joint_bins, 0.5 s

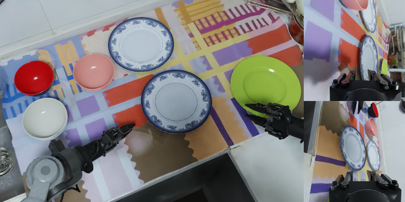R joints 79 -62 -105 113 -25 39 -49, 379 -384 130, 76 41 -51, 55 1 84, 36. L joints 40 -62 11 -84 -108 41 -11, 489 -68 49, 31 -86 -42, 2 -43 90, 31. Camera 132 12 1004, 39 -16 -90, -39 -92 0

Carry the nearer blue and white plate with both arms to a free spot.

122 140 120 127 105 136 156 85 110 125 150 151 111 127 144 84
